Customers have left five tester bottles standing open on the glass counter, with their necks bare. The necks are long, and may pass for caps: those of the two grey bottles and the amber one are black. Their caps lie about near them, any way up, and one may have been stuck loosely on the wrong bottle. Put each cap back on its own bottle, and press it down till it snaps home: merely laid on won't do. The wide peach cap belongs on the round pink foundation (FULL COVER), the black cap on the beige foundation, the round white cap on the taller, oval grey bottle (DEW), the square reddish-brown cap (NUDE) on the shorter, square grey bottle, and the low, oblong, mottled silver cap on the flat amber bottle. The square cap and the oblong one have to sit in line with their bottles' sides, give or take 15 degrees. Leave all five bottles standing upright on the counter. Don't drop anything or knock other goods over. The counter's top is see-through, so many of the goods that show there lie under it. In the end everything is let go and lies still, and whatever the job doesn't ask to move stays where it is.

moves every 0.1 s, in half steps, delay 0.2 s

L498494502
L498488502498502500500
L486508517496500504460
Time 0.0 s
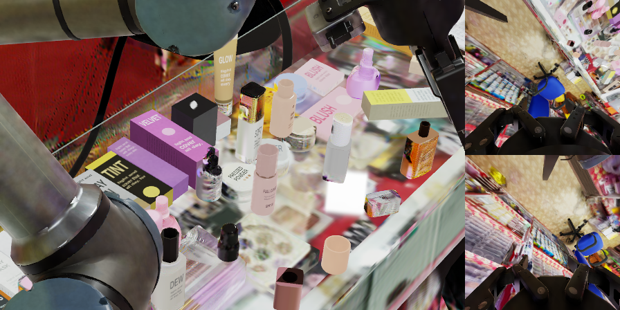C537 R588632263547588508485499599088 L561631443546588508485499599088

L477534530497498506460
L459574553497492512460
L450592566499492514475
L441606577496490518491
L441606577496492518500
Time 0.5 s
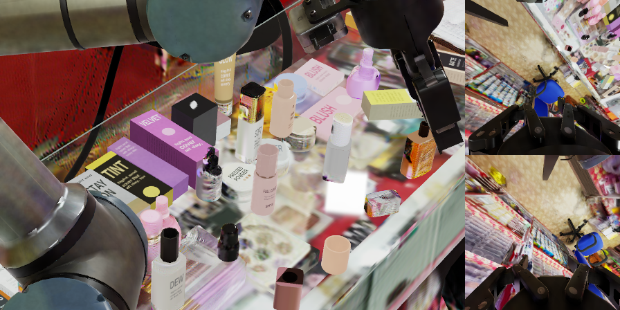C537 R588632263547588508485499599088 L555641451541591507482500598047

L439608579496490518500
L439608579497490516500
L439610579497490516500
L439610577494492518500
L439610577494492518500
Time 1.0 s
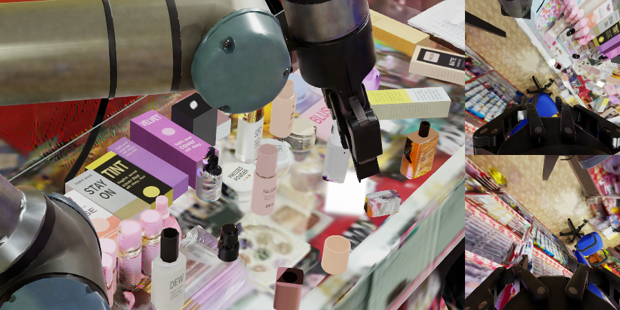C537 R588632263547588508485499599088 L541666469528596507475500597047

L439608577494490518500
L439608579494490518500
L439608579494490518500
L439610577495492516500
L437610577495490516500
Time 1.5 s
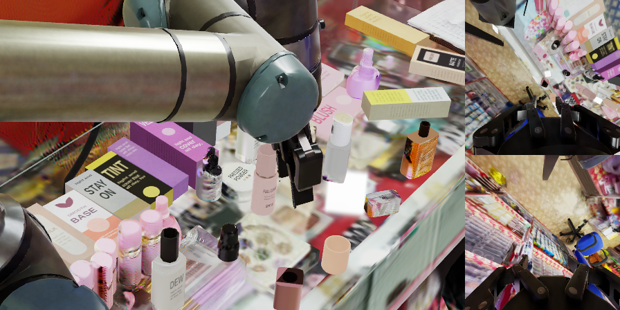C537 R588632263547588508485499599088 L527691487513599504468500595047

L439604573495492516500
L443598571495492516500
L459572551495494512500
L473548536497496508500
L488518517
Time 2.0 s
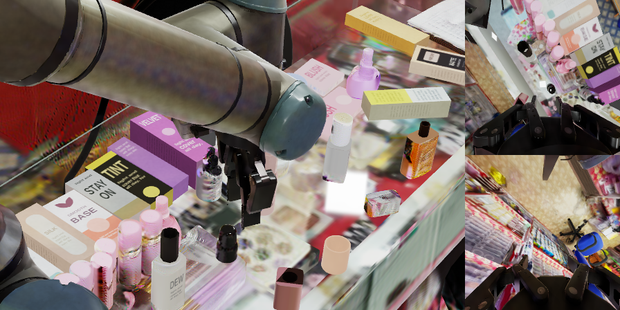C537 R588632263547588508485499599088 L514714503501600500462500593047

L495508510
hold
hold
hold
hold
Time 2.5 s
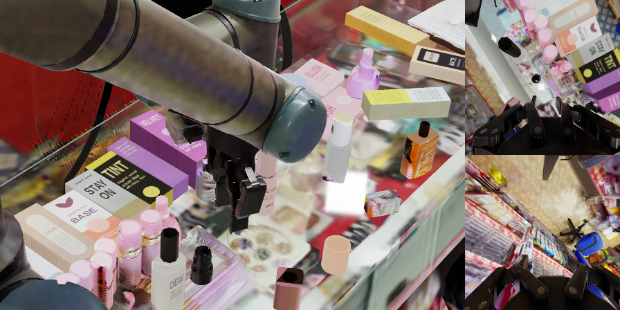C537 R588632263547588508485499599088 L512716505500600500462500592047

L498492500
L498486498498500502500
L487490485497510508500
L478502474495518514500
L464514455494530522500
L455520446491534527500
L462530452494532524500
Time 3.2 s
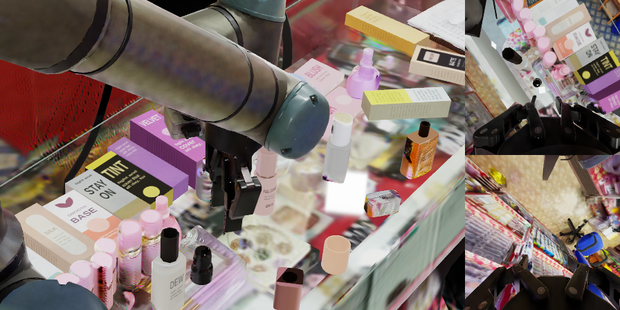C537 R588632263547588508485499599088 L509716501492600498471500596047

L473538467496522518500
L488554483499510508500
L493564491
L498558498
L498544498
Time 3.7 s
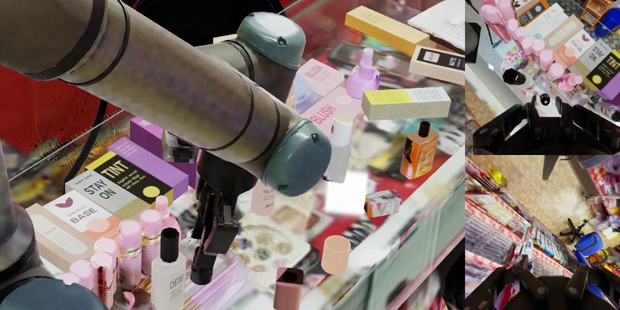C537 R588632263547588508485499599088 L503725494480598497486500599047

L498522498500500500460
L498508498500500500460
L500500500500500500460
L500500500500500500469
L500500500500500500471
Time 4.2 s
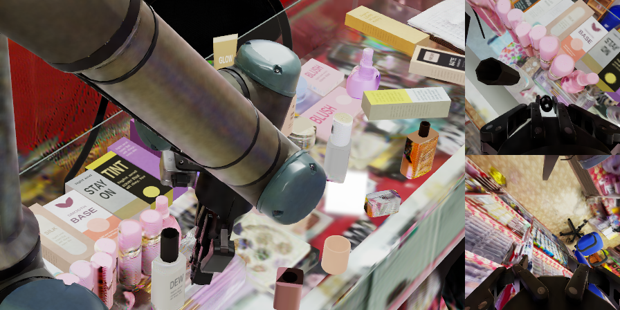C537 R588632263547588508485499599088 L503731494480598497486500599029

L500500500500500500471
L500500500500500500471
hold
L500484500
L500468500
L500424500
L500394500
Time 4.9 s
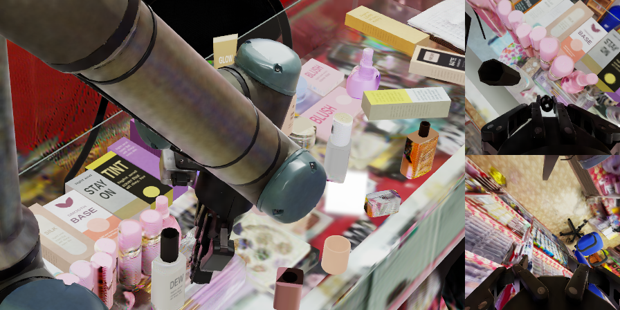C537 R588632263547588508485499599088 L503728494479598497486500599029

L507372513
L510376525
L523400556
L531422579
L544456610
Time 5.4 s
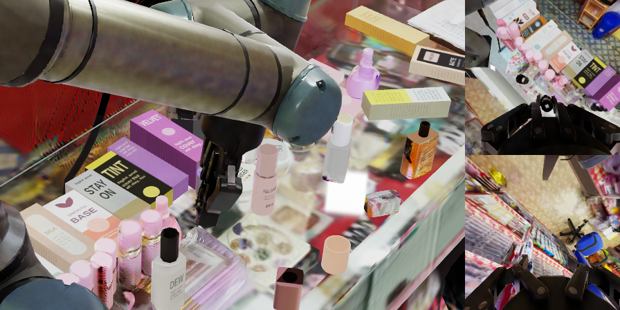C537 R588632263547588508485499599088 L505703498480598497486500599029

L547472623
L550486633
L550486631
L552486633
L552486631
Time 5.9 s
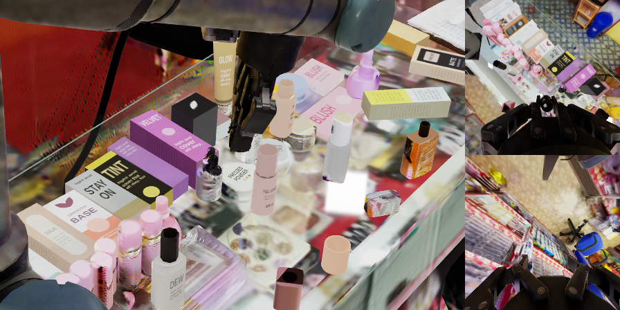C537 R588632263547588508485499599088 L516695526480598498486500599029

L552486633
L550488631
L552488633
L550488631
L545490619
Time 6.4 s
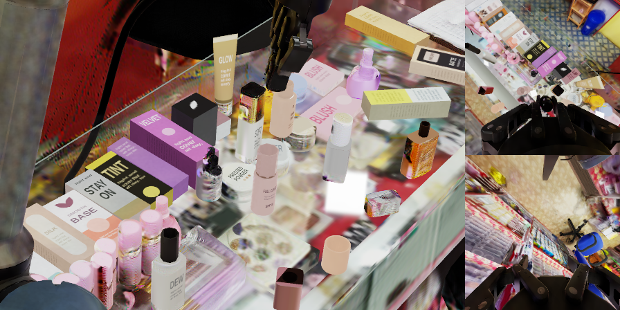C537 R588632263547588508485499599088 L528692557480598498486500599029

L541494606
L528518571
L516540544
L505552514
L501550506
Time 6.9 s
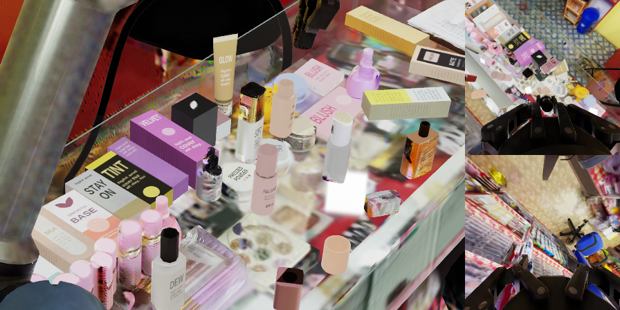C537 R588632263547588508485499599088 L536693577480598498486500599029

L498530500
L498516500
hold
hold
L486512497
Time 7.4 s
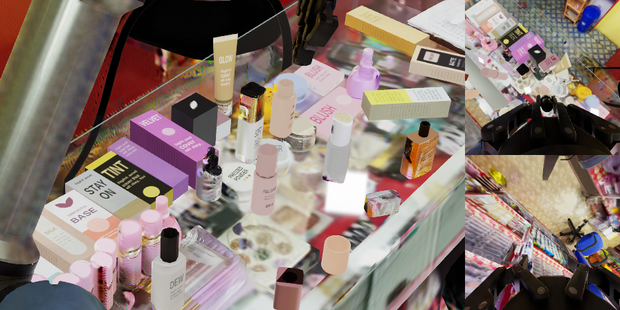C537 R588632263547588508485499599088 L537699578480598498486500599029

L472522493
L468534493
L478536496
L490538499
L496536500
L498536500
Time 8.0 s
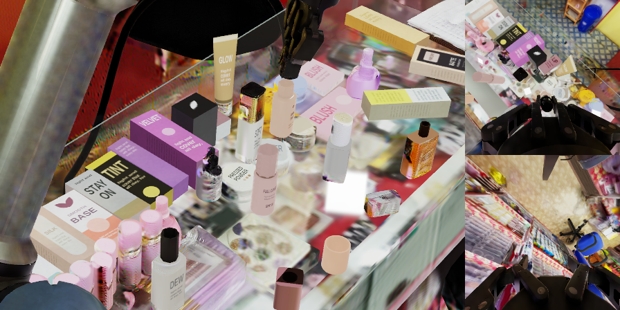C537 R588632263547588508485499599088 L532706577480598497486500599029

L498538500
L498532500
L500526500
L500516500
L498516498
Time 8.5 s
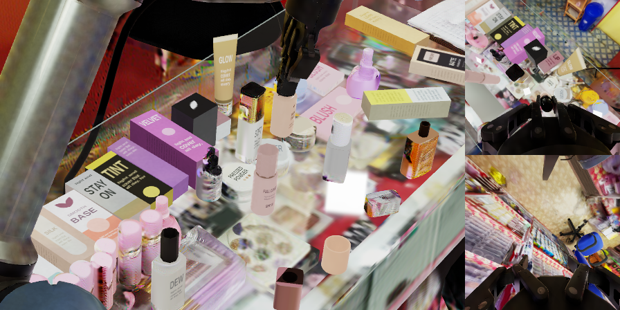C537 R588632263547588508485499599088 L532712577480598498486499599029

L498512498
L498508498
L498508498
L498508498
L498508498
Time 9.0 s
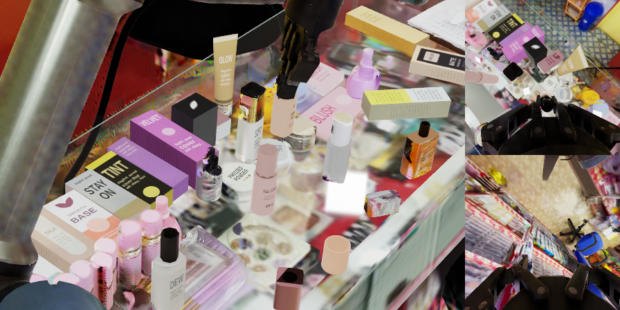C537 R588632263547588508485499599088 L532714578480598498486499599029

L498508498
L498508498
L498508496
L498508496
L498508498
L498504496498500502518
L498500496498500502518
L498484496498500502518
L502468500500500500513
L504440498500502500500
L507420495500504500500
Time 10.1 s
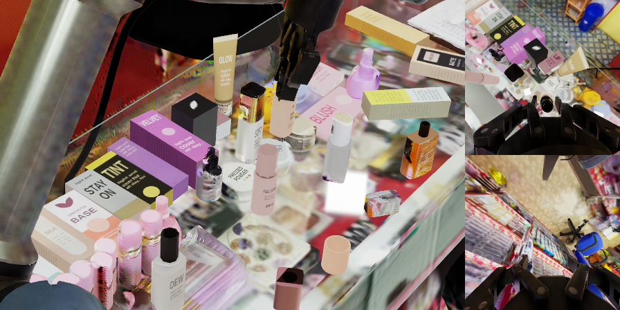C537 R588632263547588508485499599088 L531712577479598497486500599046

L520430476500516500500
L534454459500526498500
L555480429500542498500
L568490410500552500500
L573496404502556500500
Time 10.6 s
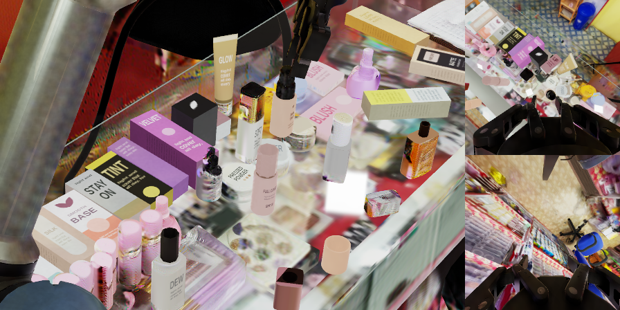C537 R588632263547588508485499599088 L537700570479598500501501600046

L568496412502554500500
L548496438500538498500
L534496457500526500500
L514498483500510500500
L507498491
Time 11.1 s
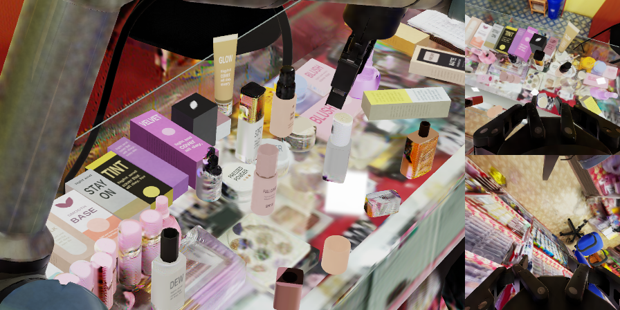C537 R588632263547588508485499599088 L550700553480598507536500593046

hold
hold
L500514498
L502530496
L502556496
L502574496
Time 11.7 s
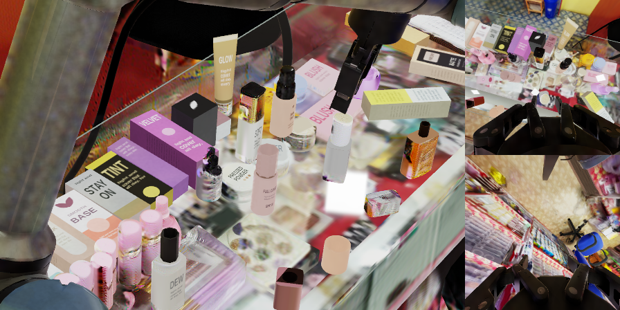C537 R588632263547588508485499599088 L551702552481598508538500592046

L500570498
L500554498
L500526498500500500460
L500512498500500500460
L500502498500500500460
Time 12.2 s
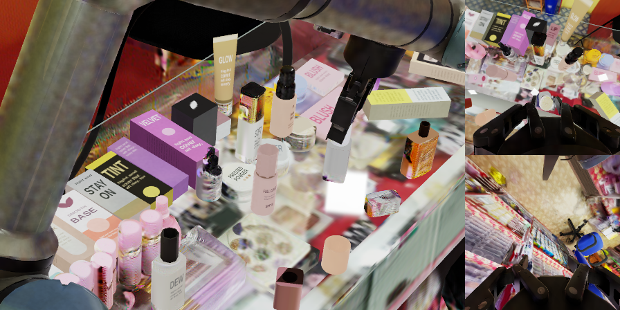C537 R588632263547588508485499599088 L551714551481598508538500592046

L502500500500500500470
L500500500500500500471
L500500500500500500471
L500500500500500500471
hold
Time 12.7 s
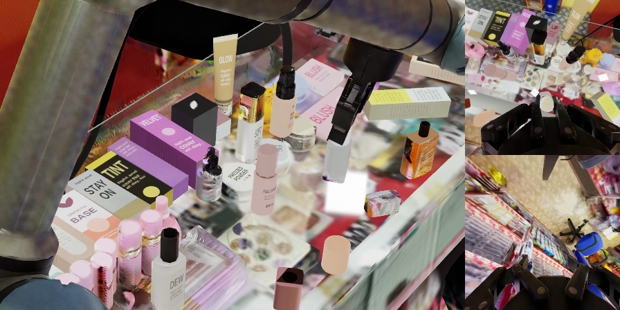C537 R588632263547588508485499599088 L551714551481598508538500592029

L500484500
L500468500
L502446500
L502438500
L502434500
L500436498
L484454478500504500490
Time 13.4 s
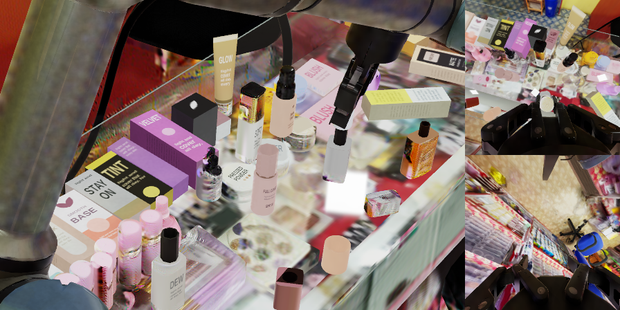C537 R588632263547588508485499599088 L551704551480598508538500592029

L470472459500508500490
L443484422500516500490
L429484401500520498490
L414484382500524498490
L412484382500524500490
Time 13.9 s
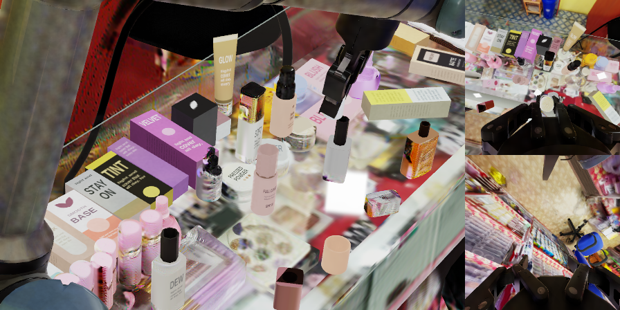C537 R588632263547588508485499599088 L542697539481598509546500589029

L413484380500526500490
L411484379500526500490
L413486380500526498490
L411486379500524500490
L413486380500524500490
